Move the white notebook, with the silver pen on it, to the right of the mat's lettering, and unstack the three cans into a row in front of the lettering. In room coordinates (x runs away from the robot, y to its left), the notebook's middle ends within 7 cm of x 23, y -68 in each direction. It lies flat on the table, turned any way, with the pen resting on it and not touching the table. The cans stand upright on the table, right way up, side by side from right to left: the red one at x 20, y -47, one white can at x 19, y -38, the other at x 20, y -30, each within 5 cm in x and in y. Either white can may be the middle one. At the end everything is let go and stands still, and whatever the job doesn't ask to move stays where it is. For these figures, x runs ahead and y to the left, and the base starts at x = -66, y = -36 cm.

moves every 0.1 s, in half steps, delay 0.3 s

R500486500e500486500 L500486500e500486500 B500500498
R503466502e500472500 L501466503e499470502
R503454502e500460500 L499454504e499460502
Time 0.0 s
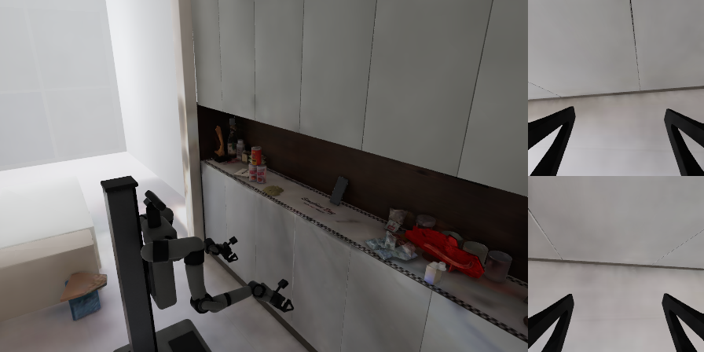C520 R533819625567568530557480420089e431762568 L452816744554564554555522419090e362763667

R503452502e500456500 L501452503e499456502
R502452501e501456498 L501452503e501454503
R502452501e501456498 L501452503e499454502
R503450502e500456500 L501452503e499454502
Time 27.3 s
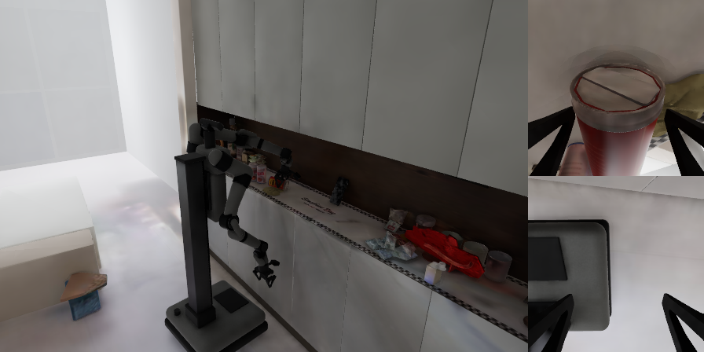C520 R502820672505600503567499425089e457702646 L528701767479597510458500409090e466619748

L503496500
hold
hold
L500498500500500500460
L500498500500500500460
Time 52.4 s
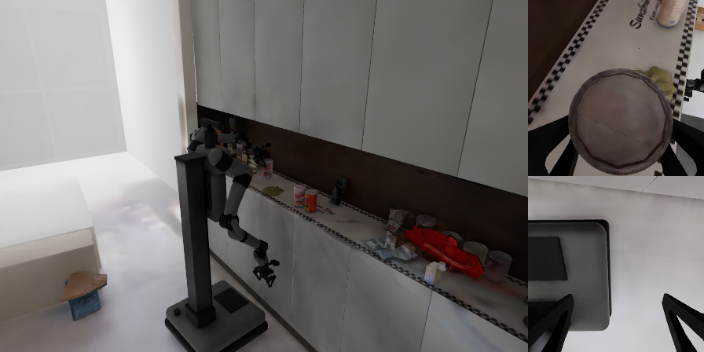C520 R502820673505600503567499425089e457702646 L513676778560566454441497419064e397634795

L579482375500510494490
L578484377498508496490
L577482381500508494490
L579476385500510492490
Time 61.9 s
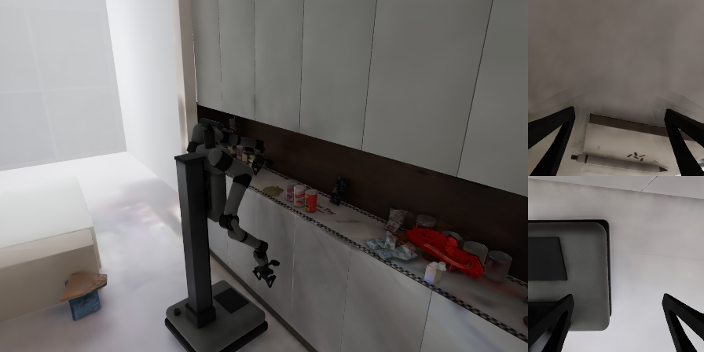C520 R502820672505600503567499425089e457702646 L488709843487599503479500402090e435627787

L497510500
L496512499
L496516499
L500500500
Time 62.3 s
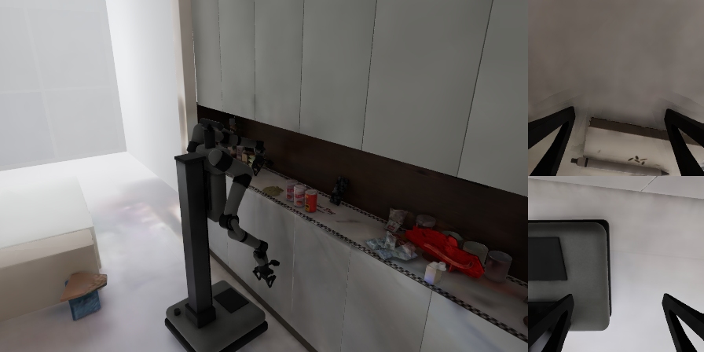C520 R502820672505600503567499425089e457702646 L489709843487599503479500402090e436627787

L500500500500500500500
L499500499
hold
hold
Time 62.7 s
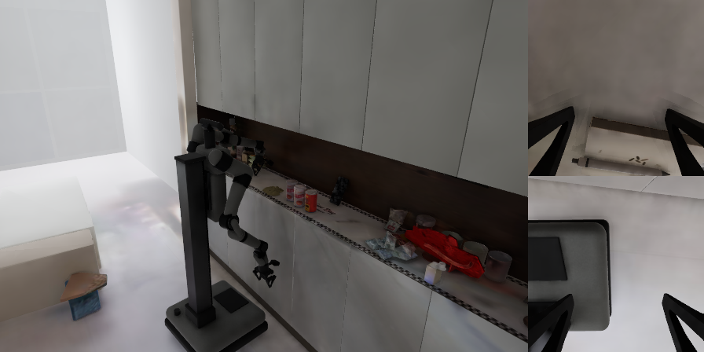C520 R502820672505600503567499425089e457702646 L489709844487599503479501402091e436627787

L493496496
L486490495501498501500
L476492494
L466496496
L464498498
L463498496
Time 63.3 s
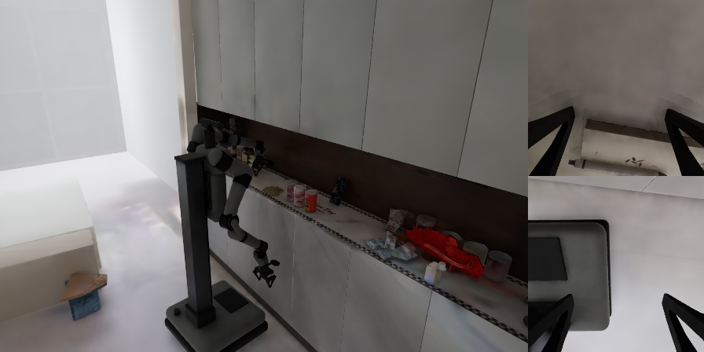C520 R502820672505600503567499425089e457702646 L488709842488599503478500402090e433627788

L470498492500504503500
L472500489500510503500
L474500485499514501500
L472500480499516501500
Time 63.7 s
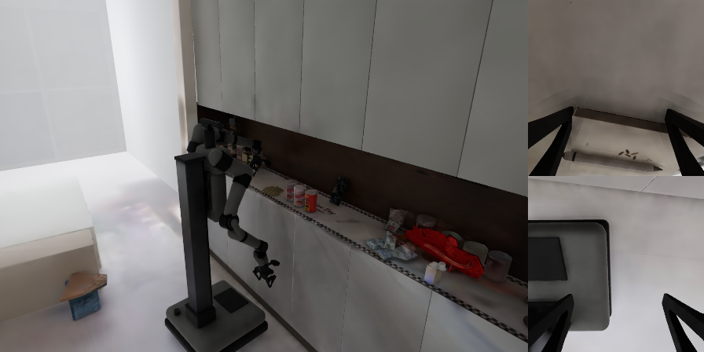C520 R502820672505600503567499425089e457702646 L483709840487599504477501403090e427625790

L470498479500518500500
L470500479500518500500
L468500479499518501500
L468500479500516503500
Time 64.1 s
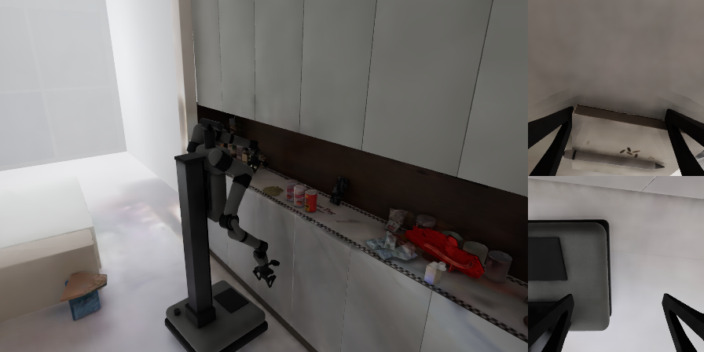C520 R502820672505600503567499425089e457702646 L480709836488599506466501406090e420623791

L469500478499516501500
L469500478499518501500
L469500478499518501500
L469500478499518501500
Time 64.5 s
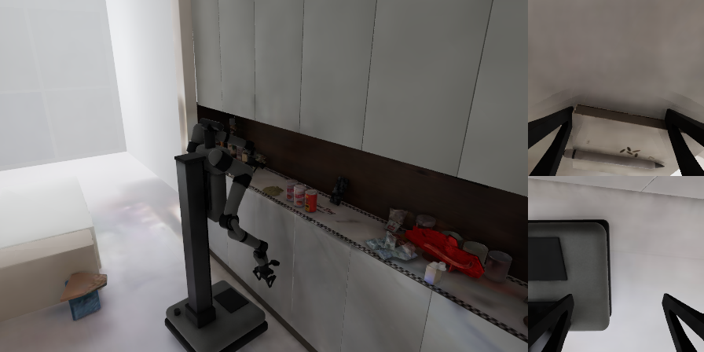C520 R502820672505600503567499425089e457702646 L475709832489599508454502411090e413619792

L469500478499518501500
L470498479500518503500
L470500479500518503500
L470500479501518501500
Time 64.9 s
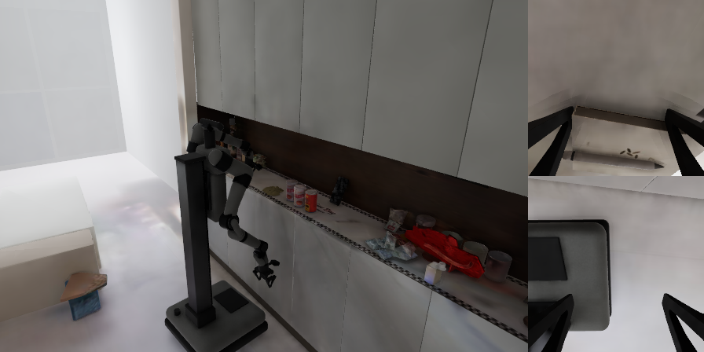C520 R502820672505600503567499425089e457702646 L471709827490599508442501418090e406616792

L472500480500516500500
L472500480499514501500
L477500487500510503500
L483500493500506503500
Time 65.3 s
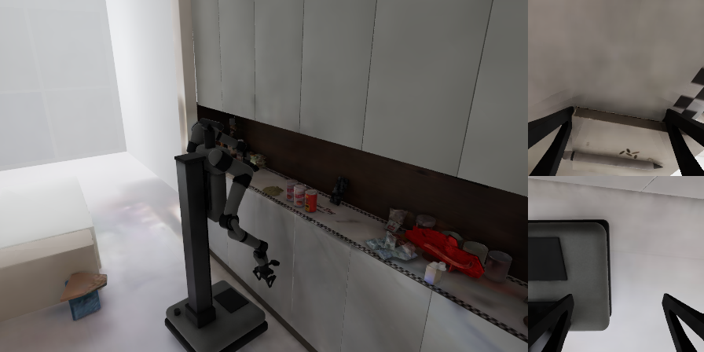C520 R502820672505600503567499425089e457702646 L467709823491599510432501426090e401613791

L489500498
L491500498
L493500499
L493500499
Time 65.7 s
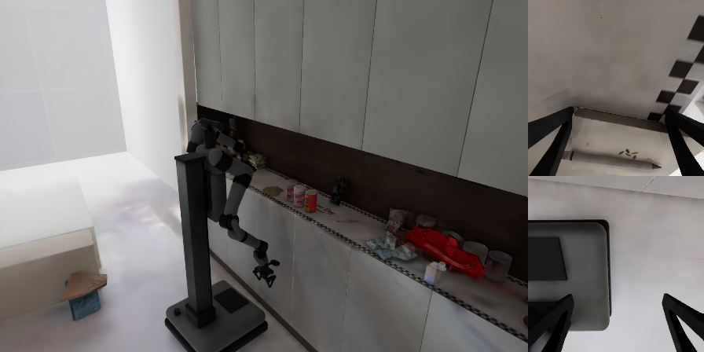C520 R502820672505600503567499425089e457702646 L465709821491599510429501430090e399612790

L493500499
L493500499
L493500499
L496500499
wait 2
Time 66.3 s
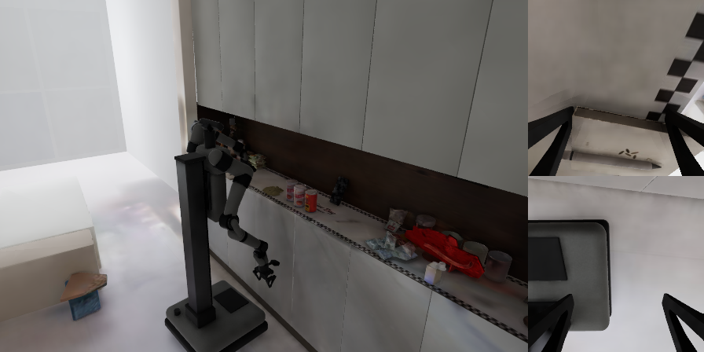C520 R502820672505600503567499425089e457702646 L464709821491599510429501430090e398612790

hold
L507490498
L513482498
L521456495
L524434492
L535426497502502491469
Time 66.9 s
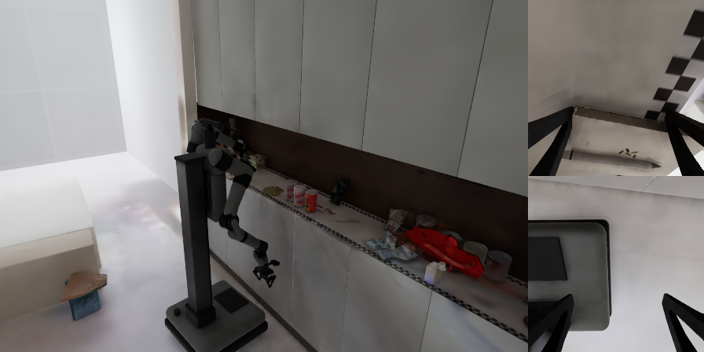C520 R502820672505600503567499425089e457702646 L464708821490599510429500430090e398611789

L541430505504504487469
L532456507504510477482
L522476506505514467500
L521482513506514463500
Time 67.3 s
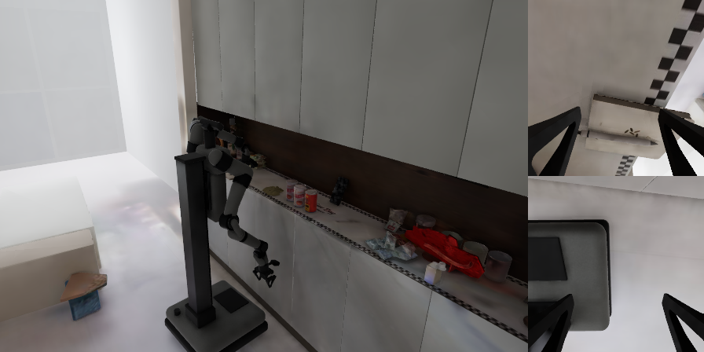C520 R502820672505600503567499425089e457702646 L470696820494599512427504432058e396607788

L521484516507514466500
L526482515508514464500
L528482517506516463500
L527482518506516463500
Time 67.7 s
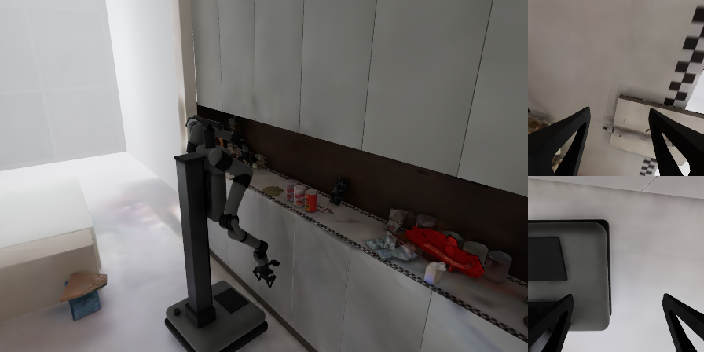C520 R502820672505600503567499425089e457702646 L475692822518597515423524441058e389606786

L525484520507514466500
L527482521507514466500
L528482522508514464500
L523482526509512465500
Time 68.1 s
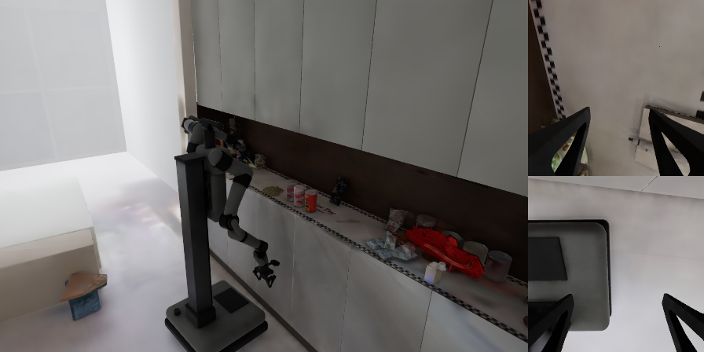C520 R502820672505600503567499425089e457702646 L481689823544589515425545452058e384607786

L523484523508514464500
L525482523508514464500
L524484524507514466500
L524484521507514466500
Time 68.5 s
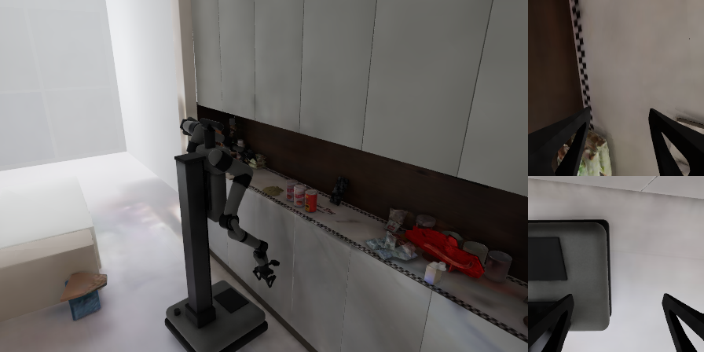C520 R502820672505600503567499425089e457702646 L487685825566574512433565464058e382610786

L525484520508514464500
L526486513508516464500
L525486511507516466500
L522486514505516464500
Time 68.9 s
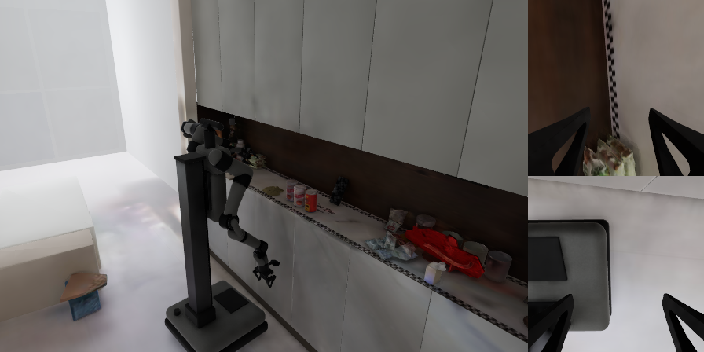C520 R502820672505600503567499425089e457702646 L491681829583555508448581474058e383614789

L521486513505516464500
L518490510505516464500
L517490507505516464500e515570516
L515490508505516464500e512578513
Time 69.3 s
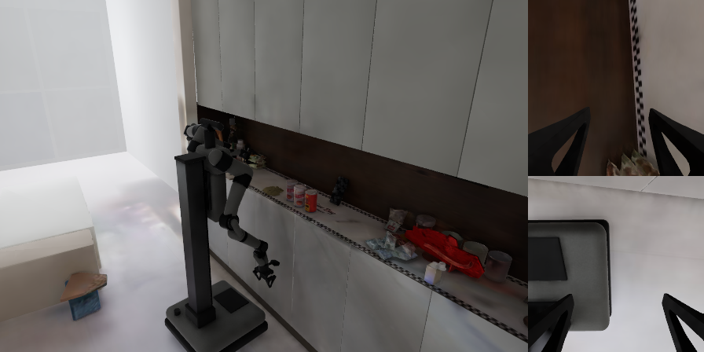C520 R502820672505600503567499425089e457702646 L495678831594533499467593484058e387623792

L507500504504514466500
L501510501502516467500
L500506500501516466500
L497512495501516466500
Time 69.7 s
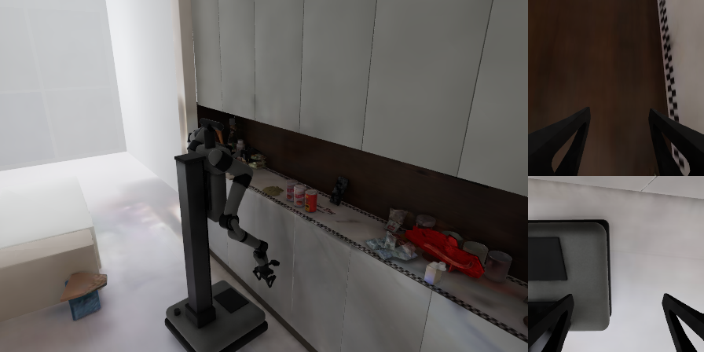C520 R502820672505600503567499425089e457702646 L498673833599509488490599493058e391638794

L495518493498516466500
L473510492496494480500
L452504484493472496500
L411512477496468510500e365564420
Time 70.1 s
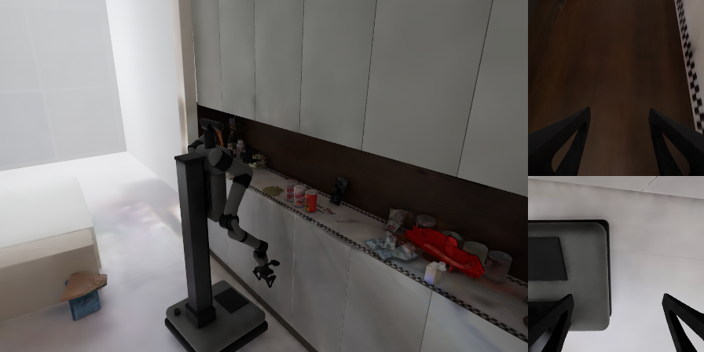C520 R502820672505600503567499425089e457702646 L496672834596488475512599499058e391661790

L382524486499468513500e375560403
L379540471494472510500
L387548462492474512500
L382530473495472512500
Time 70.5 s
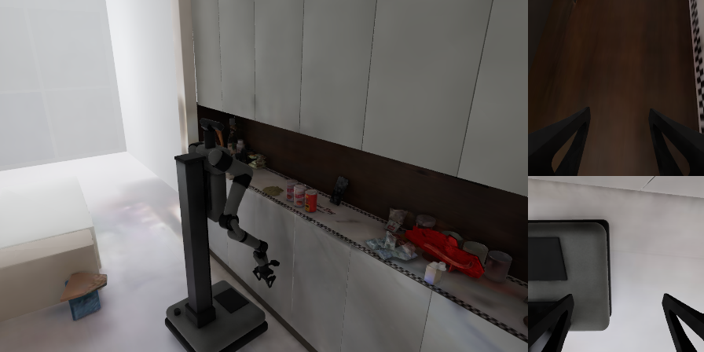C520 R502820672505600503566499425089e456702646 L482667831599485494515599502058e378676776

L385524470495472509500
L385522470495472506500
L381526472493472507500
L384526475495468509500e497530364
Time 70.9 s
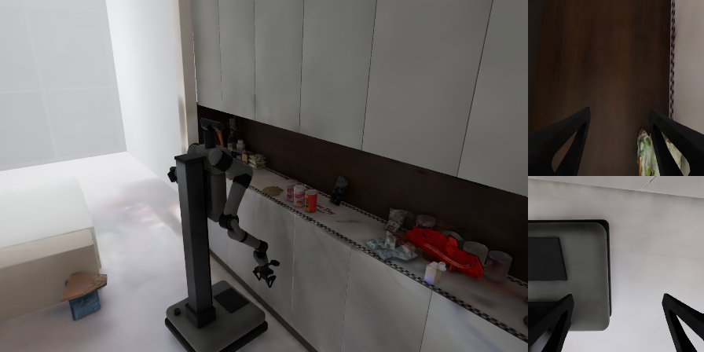C520 R502820672505600503566499425089e457702646 L460672823599492510507600503058e361683754

L391528473496466507500e517534363
L415548481496476502500
L436566488499486501500
L470584498e549536474
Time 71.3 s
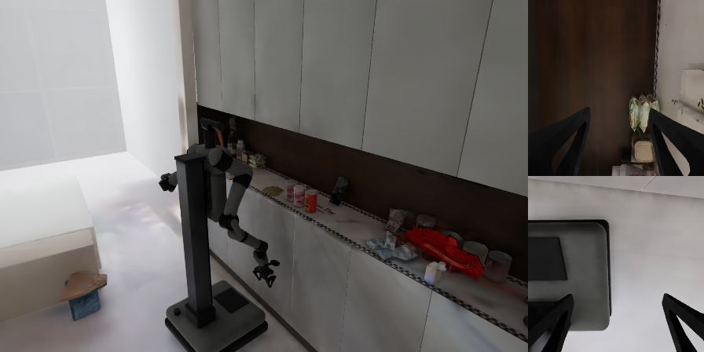C520 R502820672505600503566499425089e457702646 L438677818595498531502600501058e357687733

L490588505e572548489
L504580514498496496500
L505568515
L503548511e556526507
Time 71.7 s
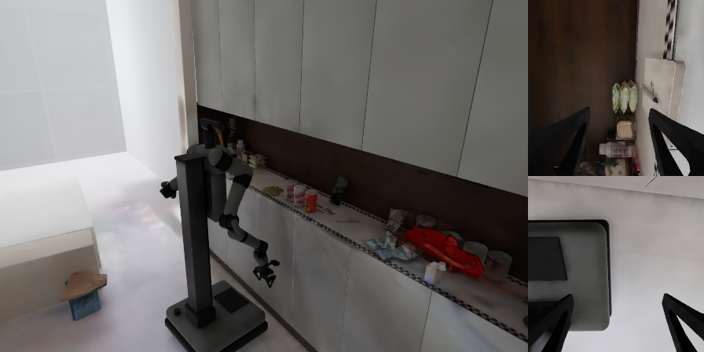C520 R502820672505600503566499425089e457702646 L431695815594501535499600500058e363693722

L499532507e557524502
L496508507
L493502507
L493496505
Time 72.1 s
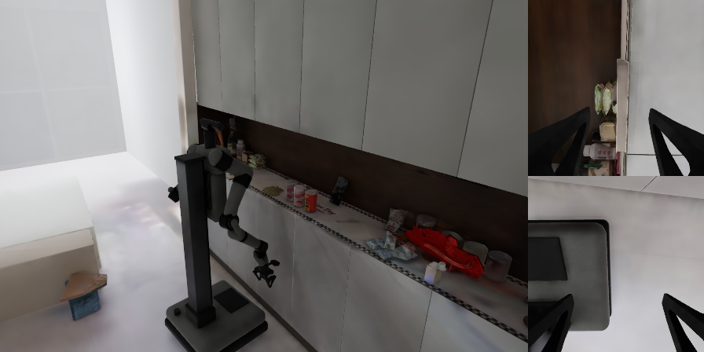C520 R502820672505600503566499425089e457702646 L434706816594500535500600500058e373698723

L493496505
L492496503
L492496503
L495498503
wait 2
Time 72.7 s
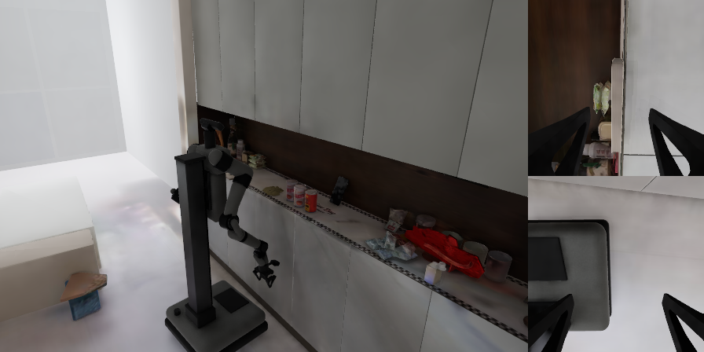C520 R502820672505600503566499425089e457702646 L433707817594501535499600500058e376700723

hold
L504498504500500500483
L512496505500500500483
L526496510500500500477
L536498513500500500488e535512512
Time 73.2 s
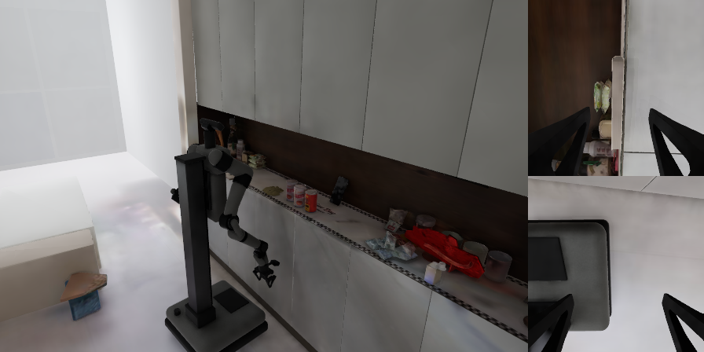C520 R502820672505600503566499425089e457702646 L433706817593500536500600500050e377700723

L541498517500500500494e539512513
L539496516
L530504511
L522506509
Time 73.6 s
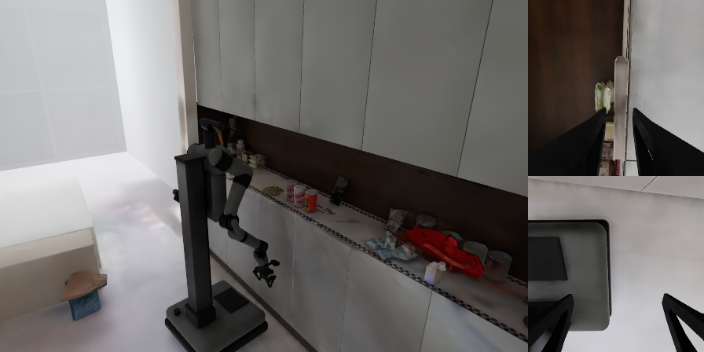C520 R502820672505600503566499425089e457702646 L438705820593498536501600501027e380701725

L510506506
L504504504
L502504504
L503504503
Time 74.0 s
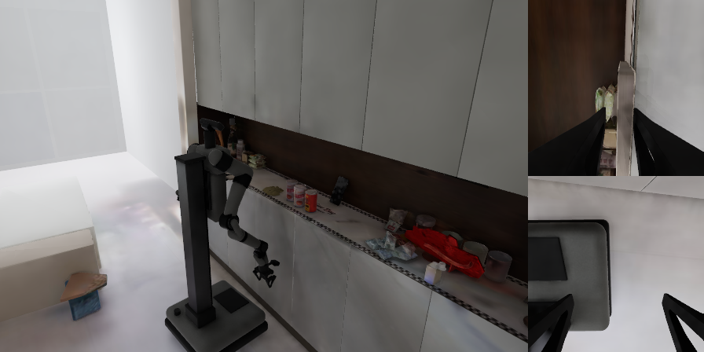C520 R502820672505600503566499425089e457702646 L442705820594498535502600501027e383702727

L503504503
L503504503
hold
hold
hold
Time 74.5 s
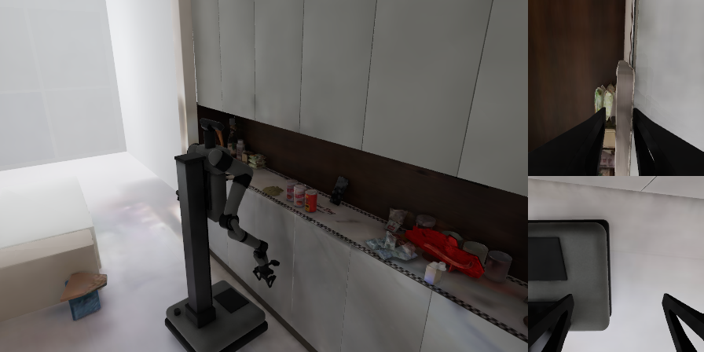C520 R502820672505600503566499425089e457702646 L442705821594499535501600501027e383702727

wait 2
L500500500499498501492
L500502500499500501492
L500498500500500500491
L500496500
L501496499
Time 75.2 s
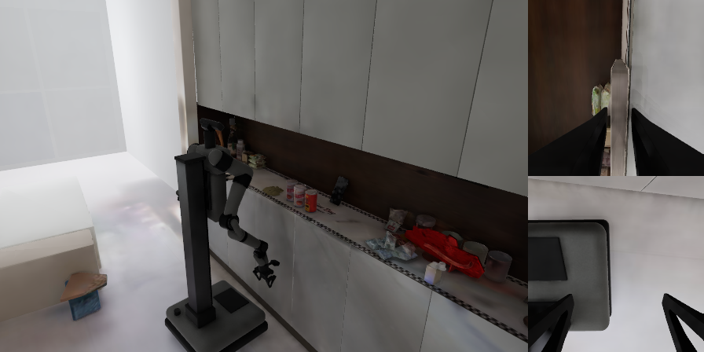C520 R502820672505600503566499425089e457702646 L443706821593500536500600500018e383703727

hold
hold
hold
hold
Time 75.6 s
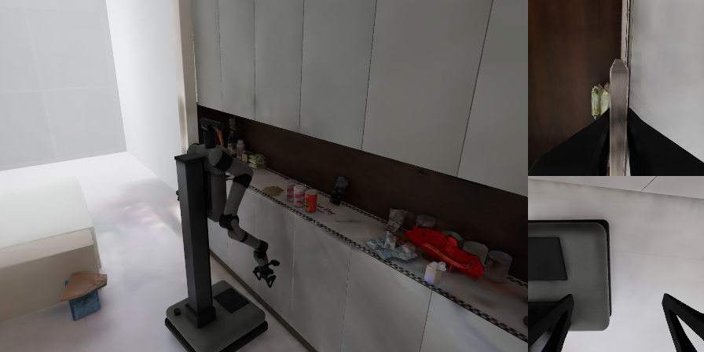C520 R502820672505600503566499425089e457702646 L443706821593500536500600500014e383703727

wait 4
L500498500500500500486
L500498500500500500486
L500498500500500500489
L500498500500500500489
L499498501500500500489
L500496500
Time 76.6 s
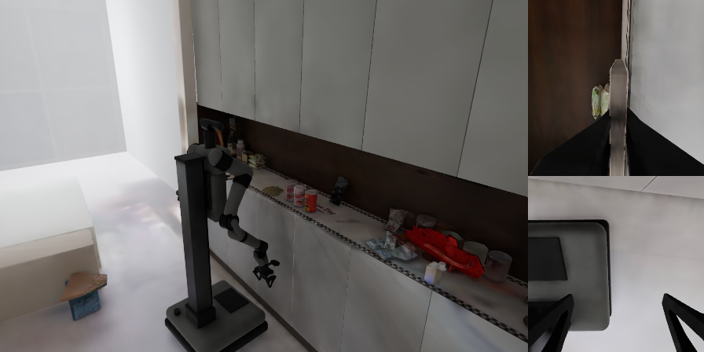C520 R502820672505600503566499425089e457702646 L443706821593500536500600500012e383703727

L500492500
L501482501
L501472501
L501468501
L499468504
L498474506
L499480504
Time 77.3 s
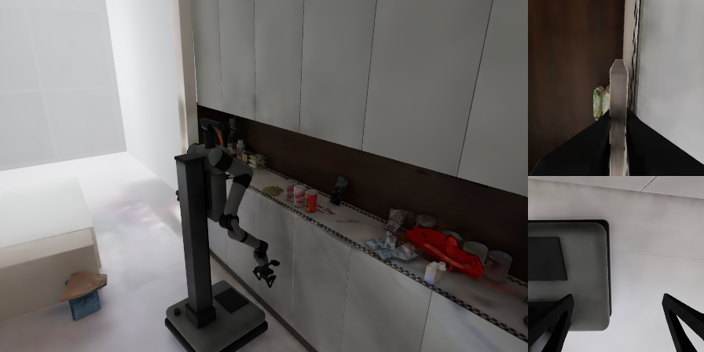C520 R502820672505600503566499425089e457702646 L444703821593500536500600499012e383702726

L497488503
L497490503
L496492502
L496492502
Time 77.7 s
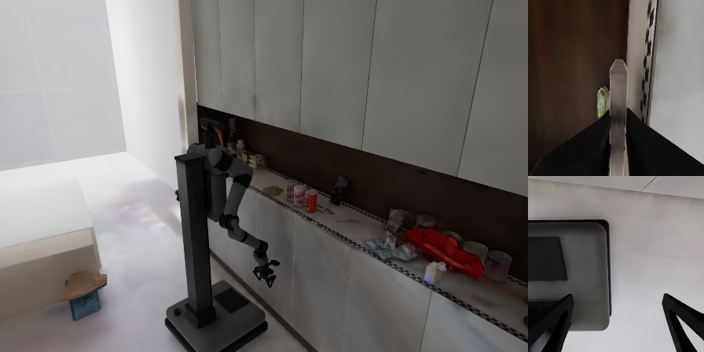C520 R502820672505600503566499425089e457702646 L444700821593500536500600499012e382702726

L496492502
L497492503
L499494501
L499496501
hold
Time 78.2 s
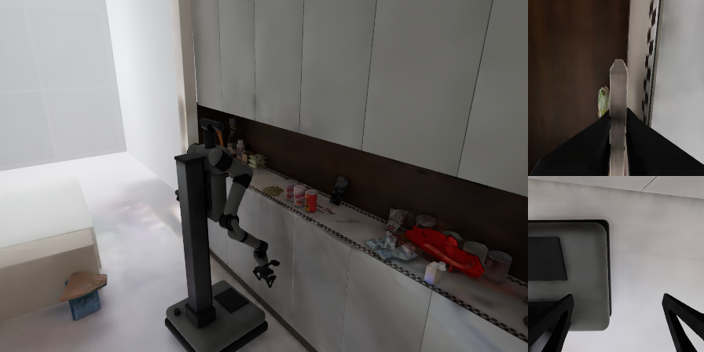C520 R502820672505600503566499425089e457702646 L444700821593500536500600499012e382702726

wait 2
L501492501
L503488503
L509478505
L513470509
L522454514
L529446518
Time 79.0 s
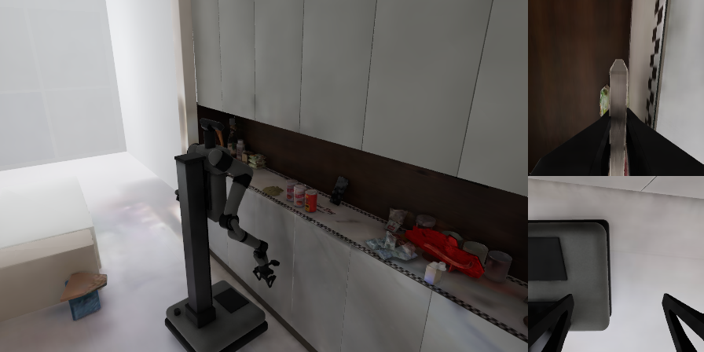C520 R502820672505600503566499425089e457702646 L444698822593500536500600499012e382702727

L541440523
L548438527
L560442529
L566446532501500499490
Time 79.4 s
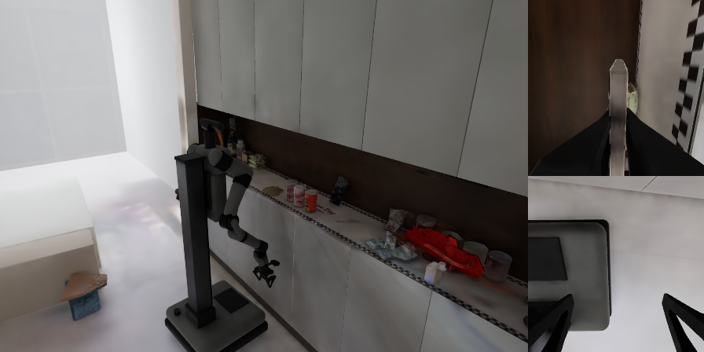C520 R502820672505600503566499425089e457702646 L449689826593501537500600499012e382702731

L569456534501498499490
L570460536
L570464538501496499490
L569466540
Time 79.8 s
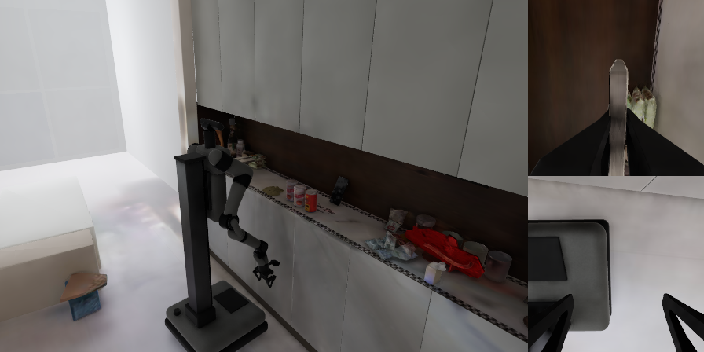C520 R502820672505600503566499425089e457702646 L461679832593500538500600499012e386702739

L560472538
L556476534500496500490
L546480527
L538484520
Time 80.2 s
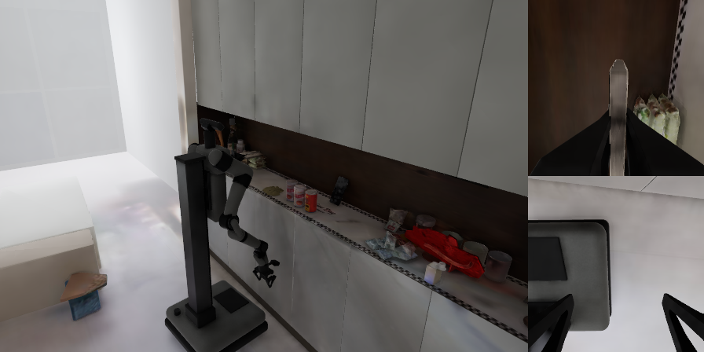C520 R502820672505600503566499425089e457702646 L474672839592499539501600500012e393701747

L524490516
L520494510
L512500505
L506504502
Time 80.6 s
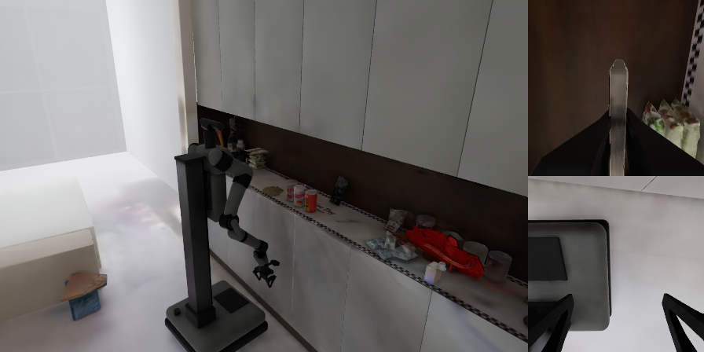C520 R502820672505600503566499425089e457702646 L481668843592499540501600501012e398700752

L503504503
L503504503
L503504503
L504504501
